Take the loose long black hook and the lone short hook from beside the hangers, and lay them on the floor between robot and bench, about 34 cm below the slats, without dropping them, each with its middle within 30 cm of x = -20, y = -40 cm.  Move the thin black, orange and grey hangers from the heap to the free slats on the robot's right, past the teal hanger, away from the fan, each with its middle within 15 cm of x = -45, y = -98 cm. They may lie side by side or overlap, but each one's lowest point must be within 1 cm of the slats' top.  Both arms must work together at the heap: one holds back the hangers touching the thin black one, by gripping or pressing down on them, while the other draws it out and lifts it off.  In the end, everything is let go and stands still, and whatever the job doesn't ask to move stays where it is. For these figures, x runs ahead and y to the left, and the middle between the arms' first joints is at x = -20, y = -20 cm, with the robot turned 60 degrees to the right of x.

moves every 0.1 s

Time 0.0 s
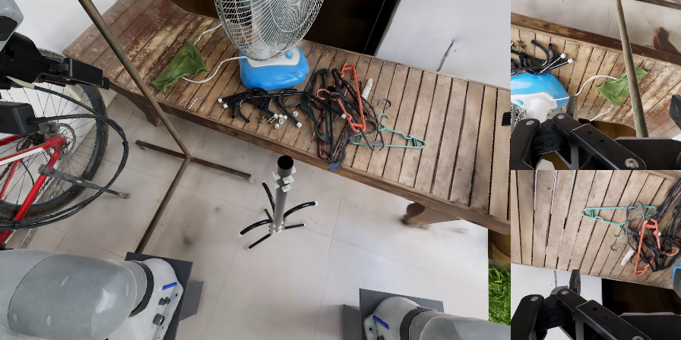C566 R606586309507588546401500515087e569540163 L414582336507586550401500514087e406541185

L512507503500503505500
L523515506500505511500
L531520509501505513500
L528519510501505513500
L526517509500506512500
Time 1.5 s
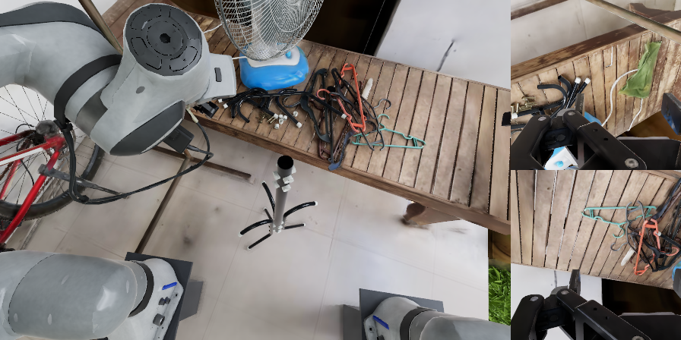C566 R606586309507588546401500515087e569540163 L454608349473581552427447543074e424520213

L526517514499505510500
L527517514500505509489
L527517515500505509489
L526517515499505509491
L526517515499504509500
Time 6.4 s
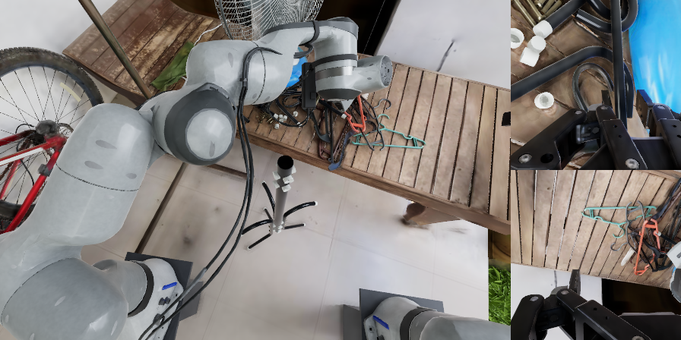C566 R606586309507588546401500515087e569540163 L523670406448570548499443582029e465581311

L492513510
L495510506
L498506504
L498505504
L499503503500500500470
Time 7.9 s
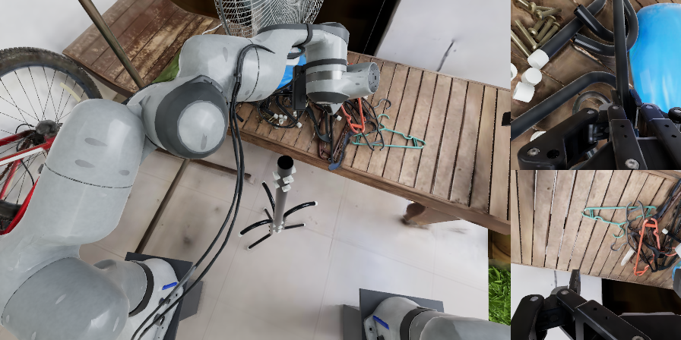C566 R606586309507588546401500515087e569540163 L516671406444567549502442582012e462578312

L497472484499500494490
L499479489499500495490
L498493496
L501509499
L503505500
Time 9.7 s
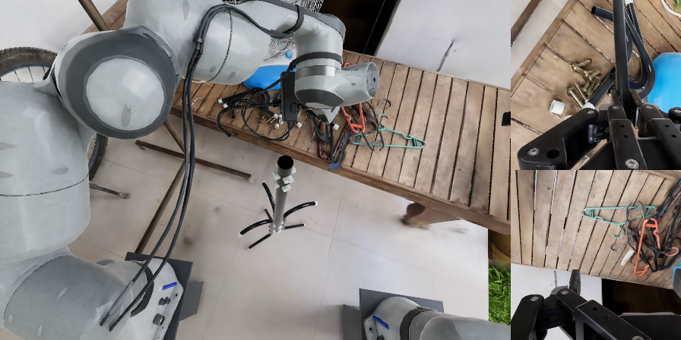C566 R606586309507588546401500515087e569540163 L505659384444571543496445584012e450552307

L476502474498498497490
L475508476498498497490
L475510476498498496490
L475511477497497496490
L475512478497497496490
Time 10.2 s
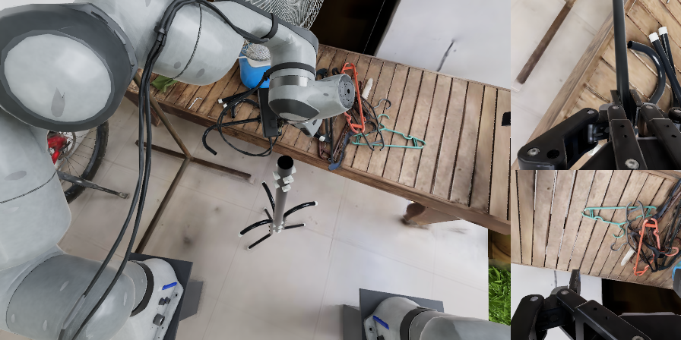C566 R606586309507588546401500515087e569540164 L492663372446575537489450586012e441542304

L475514479497496495490
L476516479497496494490
R491509507499498500500 L476515480496496494490
R482518515498495500500 L476515481496495494490
R476524521498494500500 L477517480497494494490
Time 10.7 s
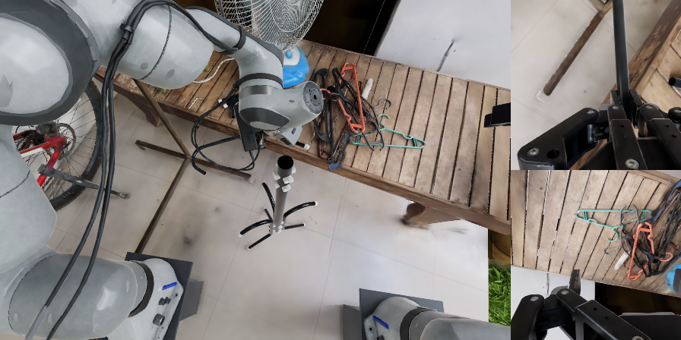C566 R602589311506589545401501511087e571538165 L480671363450582528479457588012e434537302

R479522521498494499500 L477518480497494493490
R480520519498494499500 L478519481496493493490
R478520519498494500500 L478520481496492493490
R479521520499494500500 L479520481496491493490
R479521519499494500500 L481521479497491492490
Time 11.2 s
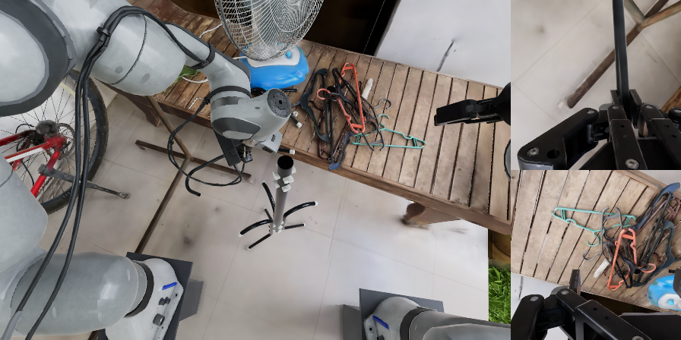C566 R591602322501591542400502499087e577527178 L467682352458589515460467585012e426535302

R479521519498495500500 L481520480496490492490
R478522519498495500500 L481521480496489492490
R478520520498494499489 L484522479496487493490
R478521519498494500489 L486523478496486493490
R479520519498494500483 L488524476495484493490
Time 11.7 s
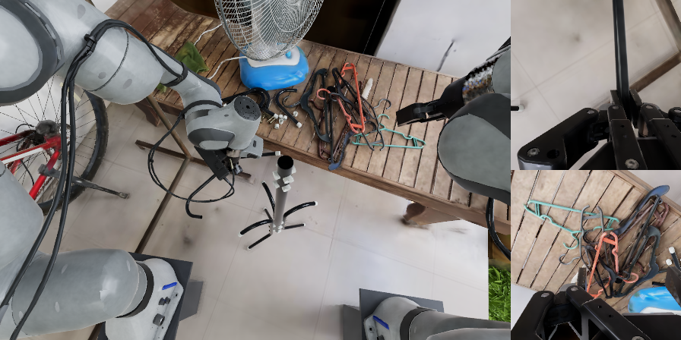C566 R580613331498592539401503488076e580518194 L458693341468595499437480575012e419537305

R479521520498494500492 L489523477495483493490
R478521520498494500486 L491524476495483494490
R478521520498494500493 L493524476496483496490
R479520520498494500486 L496525475496482497490
R479520519498494499492 L497525475496482498490
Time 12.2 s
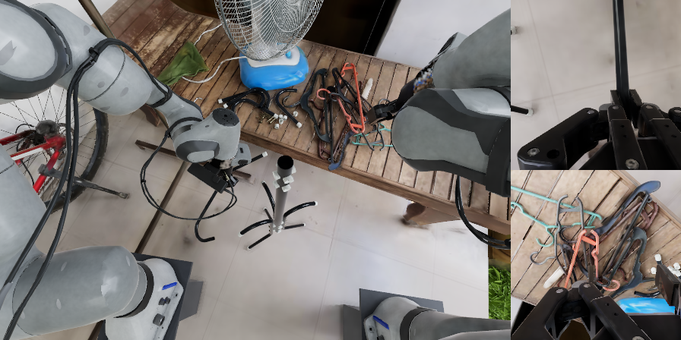C566 R569624341495594534403503477056e580513213 L453706328478596482415490552012e414544311

R478521520498495500487 L499525476495482499490
R478521520498495500493 L500525476495482500490
R479521520498494500486 L502526478496482501490
R479521520498494500492 L502527478496483502490
R479521519498494500482 L502527478496484503490
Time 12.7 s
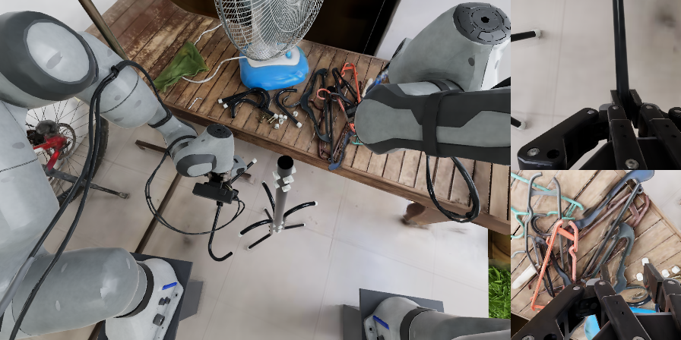C566 R559633349492595531405503468037e578513231 L452718316484594469403492525012e413554317

R478522520498494500488 L503527479495484503490
R478521520498494500490 L503528479495485504490
R478521520498494500500 L503528480495485505490
R478521520498494499500 L504529481496486506490
R478521519498494499500 L505528481495487506490
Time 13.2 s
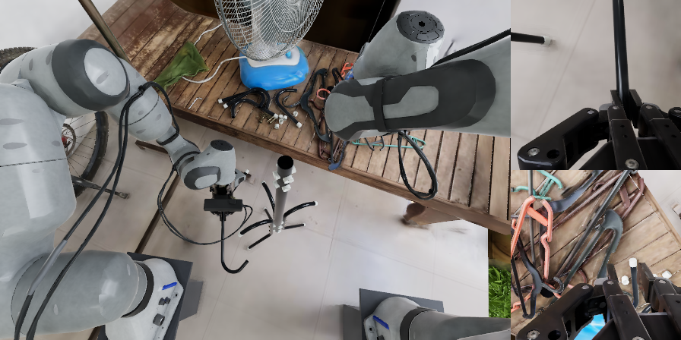C566 R548645359490596526409502458025e574517249 L453732305487589456401484498012e416568324

R479521520498495500500 L504529481495488506490
R479521520498495500500 L503530482495488506490
R479522520498494500500 L502530483495488507490
R478522519498494499500 L503530483495488507490
R481520518498495499500 L502528485495490507490
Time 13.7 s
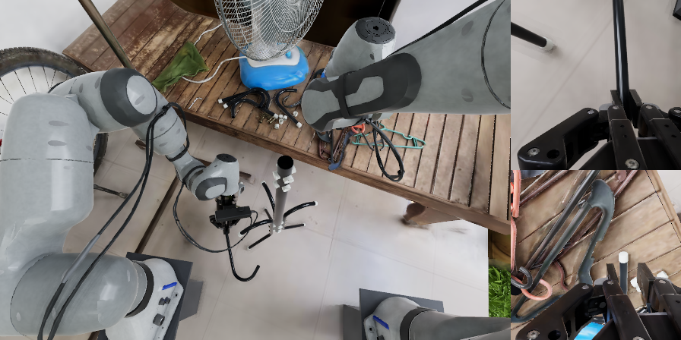C566 R537656368488597521414501449025e570525265 L454747294487583445407471478012e420585327

R484516515498495500500 L502524488496492506490
R486513512499496500500 L502519491496494505490
R493507507 L502510496498497502490
R494506506499499500500 L501508496498498502490
R494506506499498500500 L500507495498497502490
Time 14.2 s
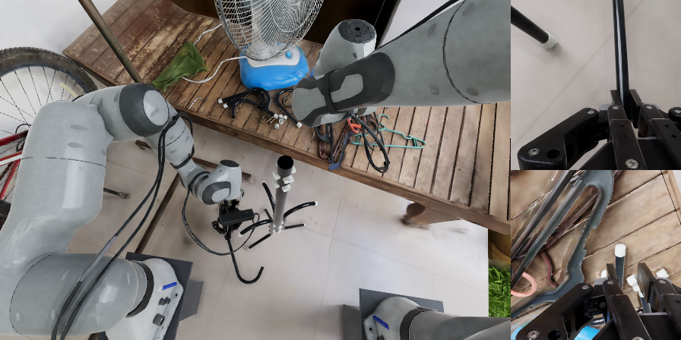C566 R531662374487597519417500444025e568530272 L454755290487578439412462471012e422595328

R492508507 L501510494498497502490
R494507506 L502510496499497502490
R495505504500499500500 L501507497499498502490
R495504504500498499500 L501506497499498502490
R495506504 L501506497
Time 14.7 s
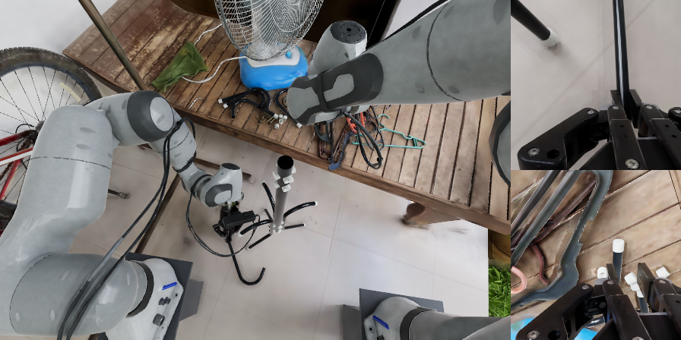C566 R528664376487598518419500441025e567533275 L454759287487576436415459468012e423600327

R496505505499499500500 L501506497499498501490
R498503503 L501504498499499501514
R499501502 L501502499499499501511
L501501500500500500511
hold
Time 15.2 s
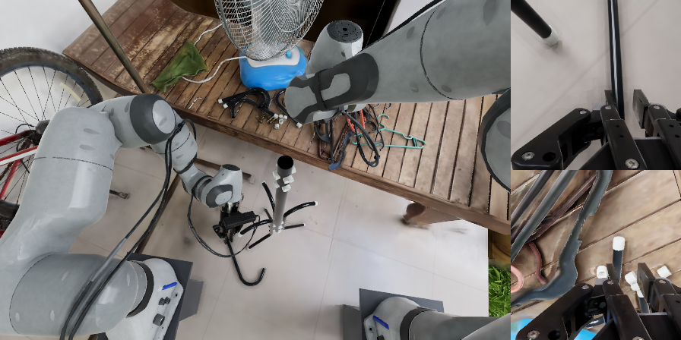C566 R527665377487598517419500441025e566534277 L454761287487575435416457467023e423601327

hold
hold
R498512502 L502494505
R496522504 L502489510
R495529506 L502484513
R495527507 L502483511
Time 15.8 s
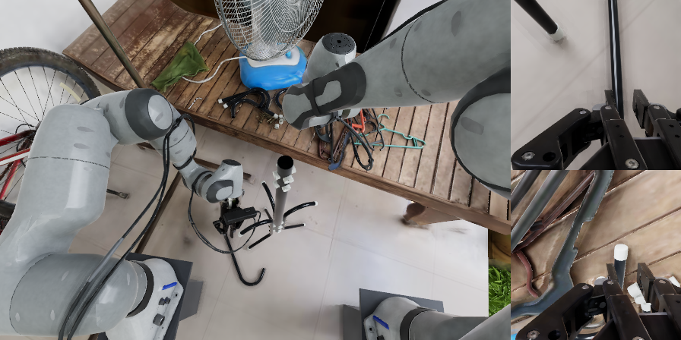C566 R526673378487598517419499441025e565539281 L455757290487576436416458467023e423598328

R497517505 L502485509
R499512504 L502485510
R500507502 L502485511
R500506502 L502485510
R500503502501500499474 L502487508
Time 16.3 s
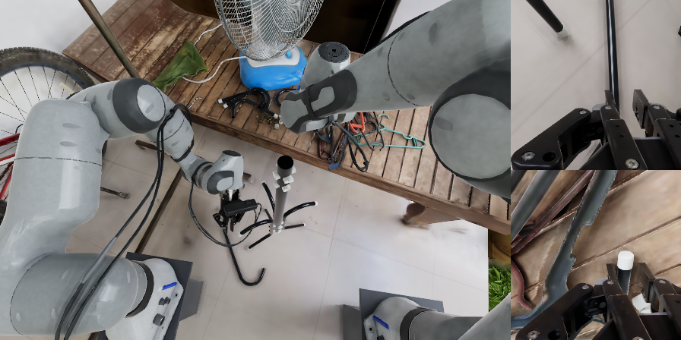C566 R525679379487598517420499441024e564543285 L456750296487576436416458467023e422591328

R500502502501500499474 L502488507
R500501501500500500477 L501490507
R500501500500500500486 L501490506
R500501500500500500488 L501491505
R500501500500500500488 L502491505
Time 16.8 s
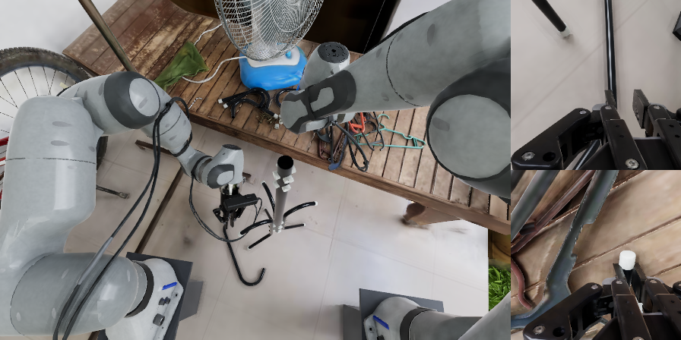C566 R525680380487598517420499441012e564543285 L457746300487576436416458467023e421588328

R500494500500500500488 L501493504
R500486499 L501494504
R500480499 L500495502
R500481498 L500496501
R501487498 L500497500
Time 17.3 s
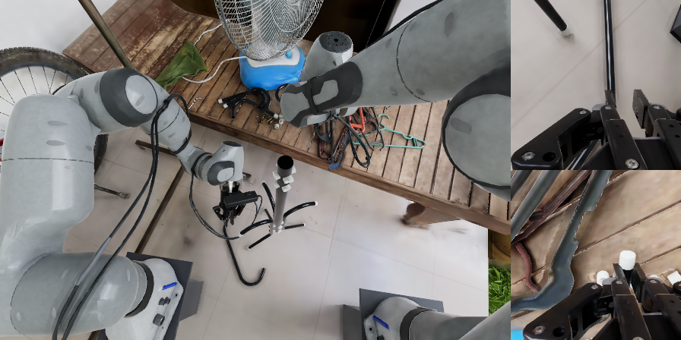C566 R525673380487598517420499440012e565540282 L457744302487576436416458467023e421586327

R501491499 L501498500
R501491499 L501498500
R500491498 L500498501
R500491498
R500492498
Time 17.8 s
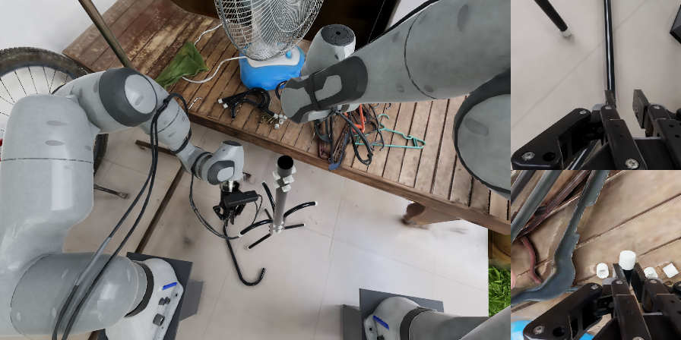C566 R525669380487598517420499440012e565538280 L457743302487576436416458467023e421586327

R500492499
R500496498
R500498498
hold
hold
hold
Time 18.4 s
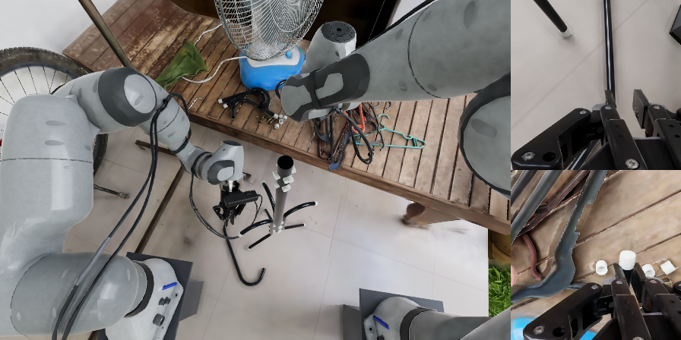C566 R525668380487598517420499440012e565537279 L457743302487575436416458467023e420586327

hold
hold
hold
hold
R507493490503493502490
R514487479507487504490
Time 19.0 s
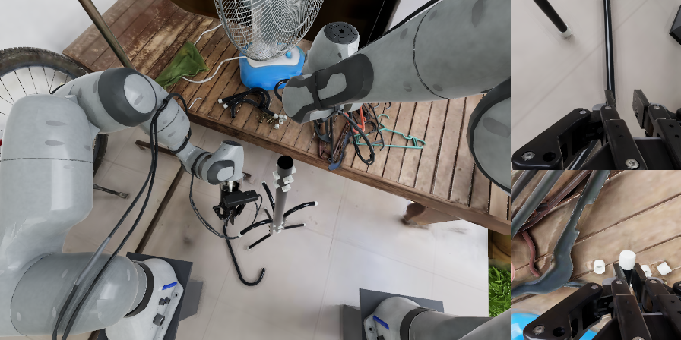C566 R526666378484597519424500435012e568535278 L457743302487575436416458467023e420585327

R521485470508486506490
R520488469506487506490
R515492471505488506490 L496491511503500495500
R517493472505490507490 L491483521506500489500
R518496470504491507490 L489475526508501486500
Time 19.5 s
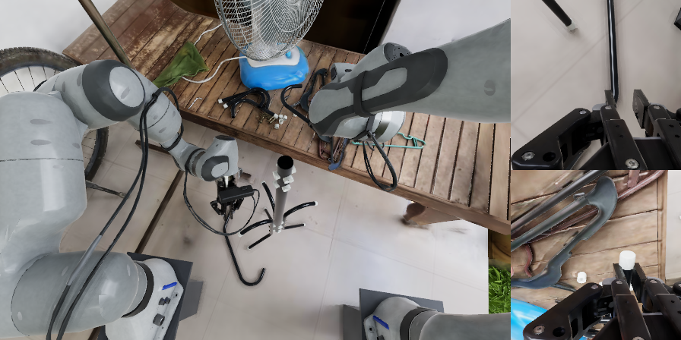C566 R536661362470592524439501421012e583526268 L455739308494580440412468466023e415580326

R517497470504491507490 L492475522507502487500
R517498471503491507490 L502476521507503489500
R517498471503492507490 L506475521508503490500
R516501472502493507490 L507473520508504491500
R516502472502494507490 L507474518507504491500
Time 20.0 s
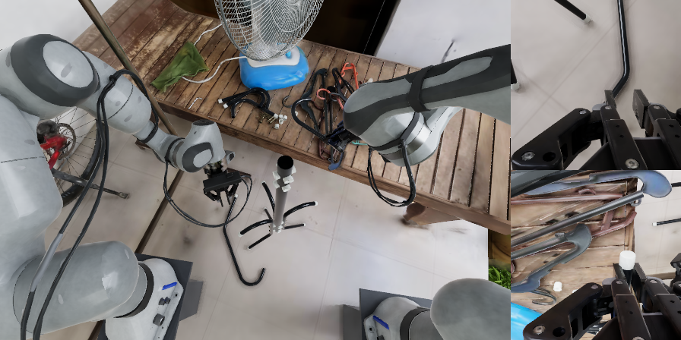C566 R545661347457587523451499413012e600524259 L456725319508587451406491469023e403567322

R515503471502494506490 L511474518507505492500
R516503471502494506490 L513474518507505492500
R516504472501495506490 L515474515507505493500
R516505472501495506490 L516475515507505494500
R516506472501496506490 L518475514507505494500
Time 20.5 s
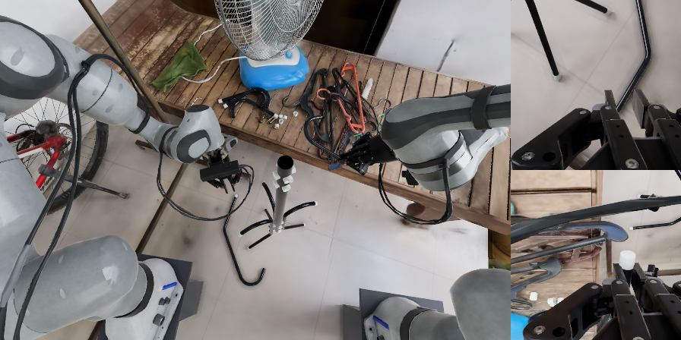C566 R554664332447582520460496409012e617527250 L463712328515591461403506478023e400557317

R515507472500496506490 L520475514507506495500
R515508473500496506490 L520475513507506495510
R515508474500496505490 L520476513506506496510
R515510473500497505490 L522476512506506496507
R515511472499497505490 L522477512506506496500
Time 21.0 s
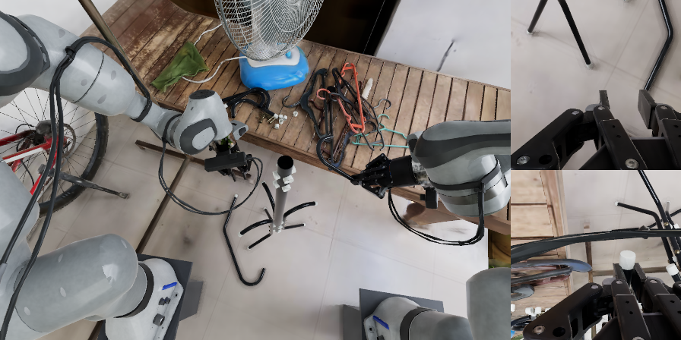C566 R562669317439578516466492406012e628531240 L474699335518594470402516491033e402549313

R515512473499497504490e510504485 L523477511507506497507
R515512474499498504490 L523478510507506497507
R514514474499498503490 L525478510507506497506
R515515473499498503490 L526479510506507497500
R515516474499498503490 L526480511506507498508
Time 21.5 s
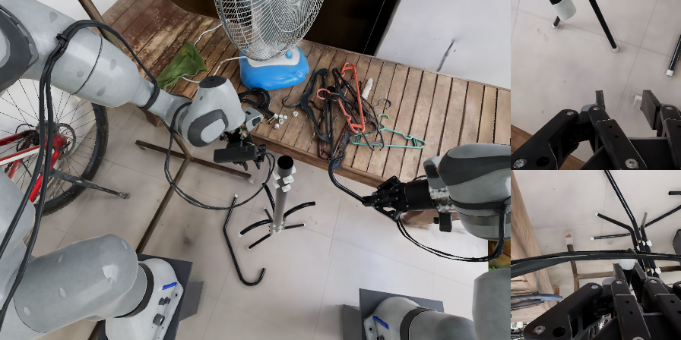C566 R569675304435575512469489406012e632532234 L485689340520596479402522504041e406543309

R514517475498499502490 L526480511506506499508
R513519476498499501490 L527481510507507499507
R512521476 L528481509507507498500
R512523477498499501490 L528482509507507498507
R512524478498499500490 L528483510507507498507
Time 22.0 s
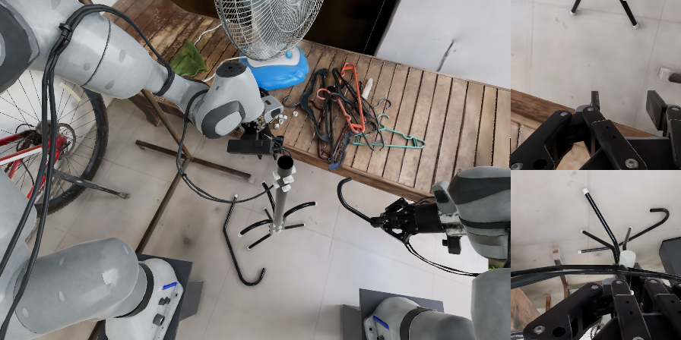C566 R577686289433574509471485406012e636536233 L501678345522597488405524521052e413539306

R511527481 L529483509507507499507
R510528482499499497490 L530484509507507499500
R509531483499499497490e514521518 L530484509507507499509
R509532484499499496490 L530485509507507499509
R508534489499498495490 L530486509508508499507
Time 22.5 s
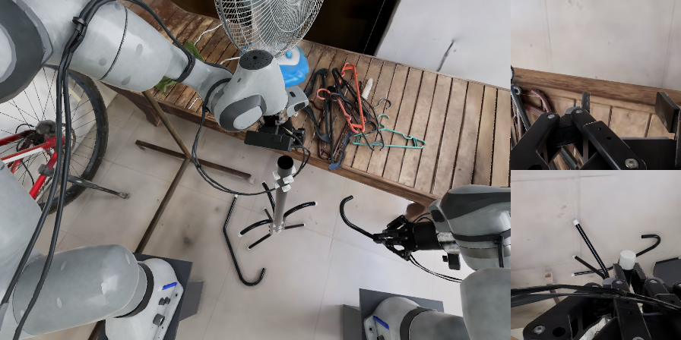C566 R582700280437578506471484405012e643545240 L516669349523597498410522536065e420537305

R507536491499498494490 L531487509508508499500
R505537493499498493490 L532488509508507499500
R506538496500497492490 L532489509508507499500
R505538499501497492490 L533490508508508499500
R505538500500496492490 L533491508508508499500
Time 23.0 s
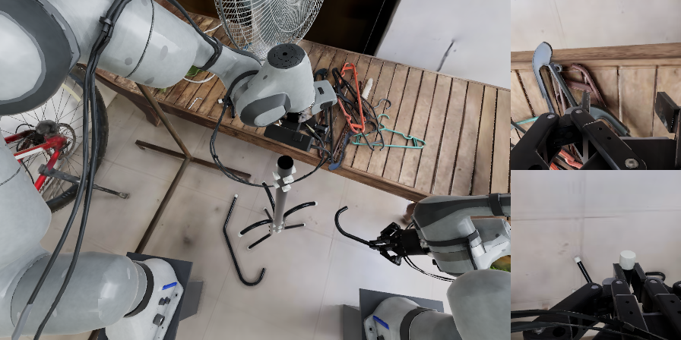C566 R584716278447585504473488404012e648560252 L530663352525597507416518551065e428537304

R505538503500496492490 L534493509508508499500
R505538504500495492490 L534495509508508499500
R505538506501495493490 L536496508508509499500
R506538505501495493490 L536497508508509499500
R507537507501494493490 L536499508509509499500
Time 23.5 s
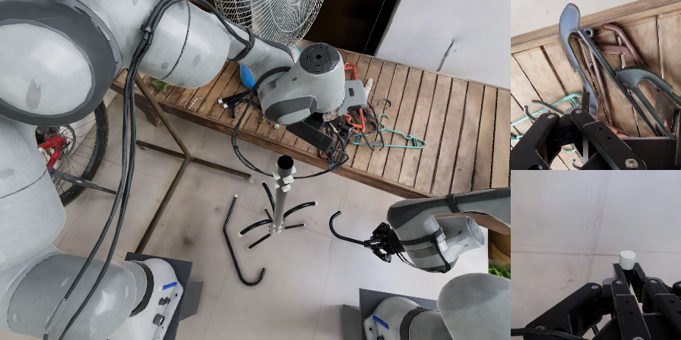C566 R587736281460592501480493402012e647579267 L549660355529594517427510567065e439542304

R506536508501493493490 L535501508509509499500
R506536509501493493490 L536503507509509498500
R508537509501494493490 L536505508509509498500
R506524504501496496490 L522505506505506499500
R505520504500496497490 L519506504504505499500
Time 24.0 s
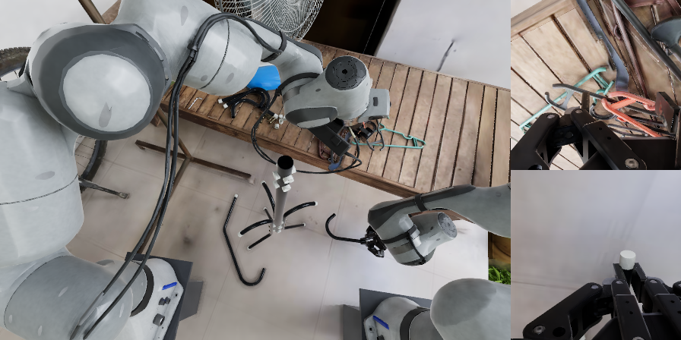C566 R590750285469595500490497401012e640593278 L564661358533591525438502578065e449548305

R505518504501496497490e487512514 L518505505505506499500
R506524505500495496490 L523507504506506498500
R501517501500497497490 L516506502503503499500
R503512502500498498490 L510504504503502499500
R505510502500498499490 L509504504503503499500
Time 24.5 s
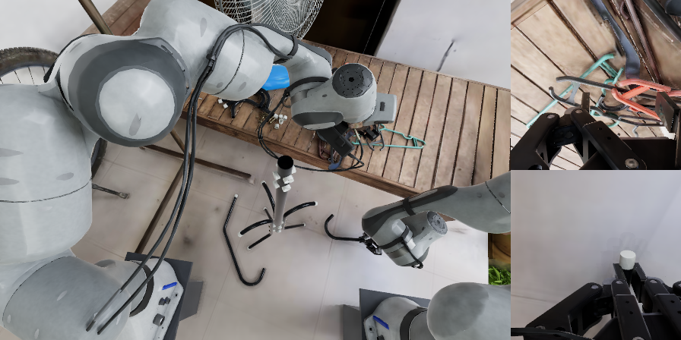C566 R592757287474596499495498400012e635597283 L571663359537589528444497583065e454553306

R505513501500497499490 L512506501503504499500
R502512502500497498490 L511506501502503499500
R501510501 L508504502502502499500
R503509500500498498490 L508503502502502499500
R504510500 L509505501502502499500
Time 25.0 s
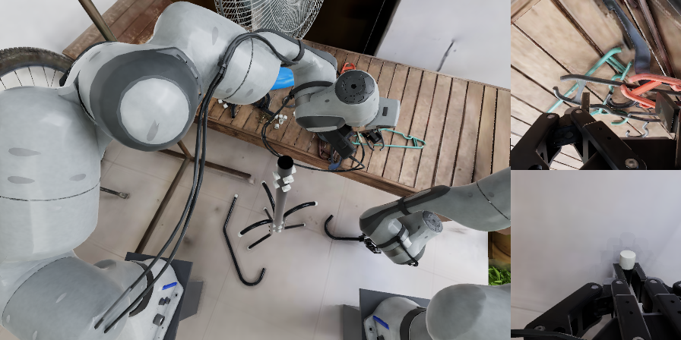C566 R593761289476597499498499400012e633600285 L575665360539587529448495585065e456556306

R503509500500498499490 L509504502502502499500
R502507500500499499515 L505503501
R501504499499499499515 L503501500
R501503498499500499515
R501502498499500500507
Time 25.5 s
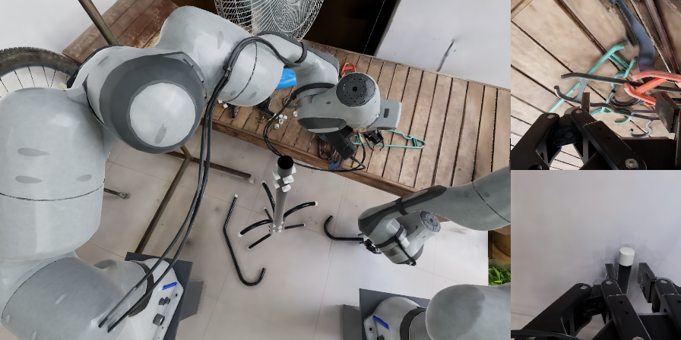C566 R593763289476597499499499400027e632601285 L577666360540587530449494586065e457557306

R501502498
R502502498
R502502499
R501502498
R501502498
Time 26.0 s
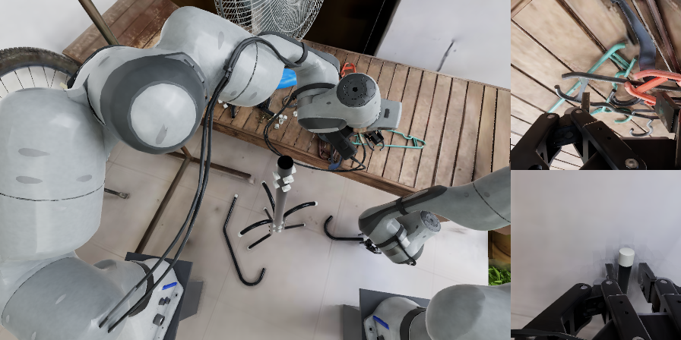C566 R593763289476597499499499400027e632601285 L577666360540587530449494586065e458557306

R501502498
R501502498
R501502498
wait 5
R495488493498502500500 L504504503
R489476486495505500500 L509507507500499500500
R486466483494506500500 L512509508500498500500
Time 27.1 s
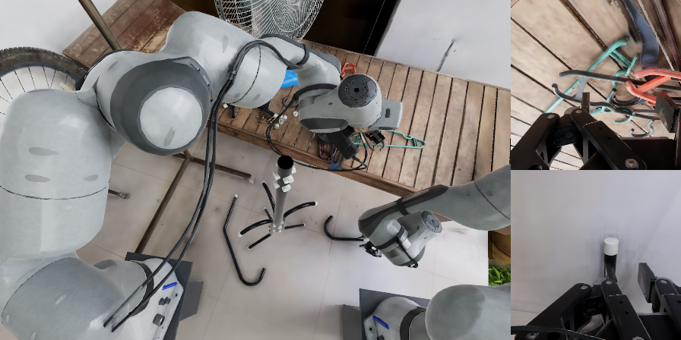C566 R591758285476597495495494400027e632597286 L579668361540586530448494585065e459560307

R488465487494505500500 L511507507
R490468487495505500500 L508506505
R491468486495506501500 L505508504500499500500
R491465487495505501500 L502510502
R492465489495505501500e491462499 L501509500
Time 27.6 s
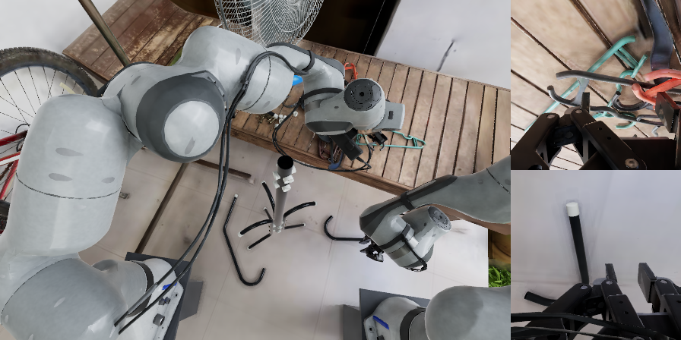C566 R586742278474596489486485402027e628581287 L582672363540586531447494584065e462565307

R493464492496504500500 L500506501
R493464491496503500500 L500506501
R496464492496503501500 L501506500
R497463495496504501500 L501506500
R499463498497503501500 L500506500
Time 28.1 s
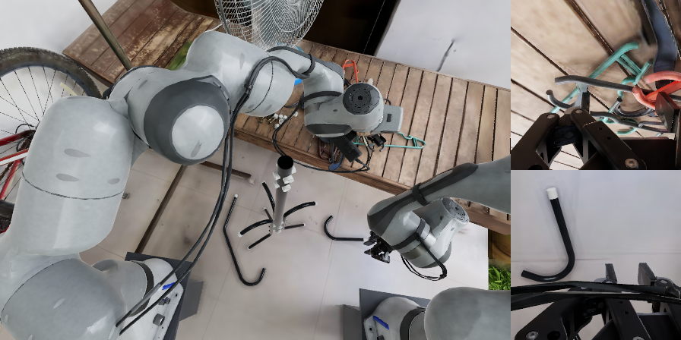C566 R584725275472595484480478404027e623561284 L583675363540586531447494584065e463567307

R498462498498502501500 L499507500
R500463500498502501500 L499507500
R501463502498502501500 L499506500
R502464505 L498505500
R502465507499501501500 L498505499
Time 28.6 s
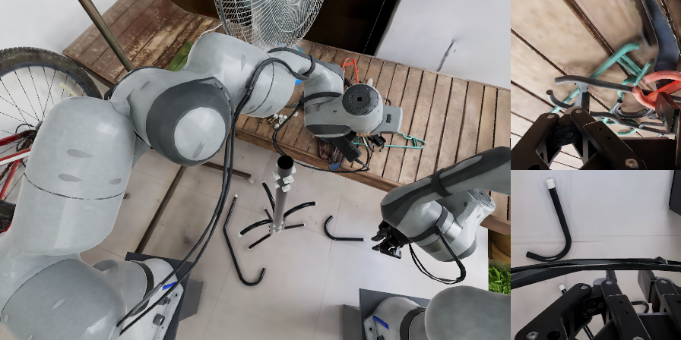C566 R584707277471594482478476406027e613539272 L583675364540586531447494584065e464567307

R504466508499501502508 L498505499
R506467510499501502508 L498505499
R507468513500500501507 L498505499
R506469515 L498505499
R505471517500500501500 L498505499
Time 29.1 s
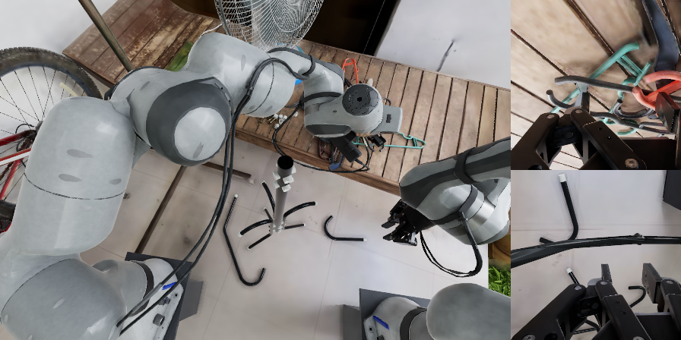C566 R588691285470594482479475406035e601523258 L583675364540586531447494584065e464567307

R507472519500499502500 L498505499
R508474521501499502506 L498505499
R508476521501499501506 L498505499
R507477522501499501505 L498505499
R508478524501498501500 L498505499
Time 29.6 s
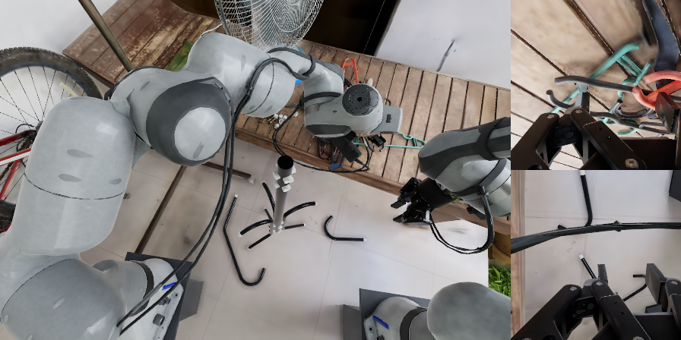C566 R592678297468593483481477405042e593518249 L583675364540586531447494584065e464567307

R509480526501498501500 L498505499
R508482526501498501500 L498505499
R508484527501498501506 L498505499
R508484528501498501506 L498505499
R507486529501499501505 L498505499
